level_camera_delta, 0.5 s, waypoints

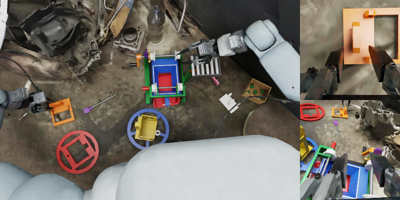R 116 884 361, -84 54 -5, -23 -27 93, 34. L -473 1134 230, 37 92 11, 31 -1 -95, 37. Camera 1194, 0 98 22, 100 0 0

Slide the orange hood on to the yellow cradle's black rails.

R500500500500500500501 L505517501500500500499
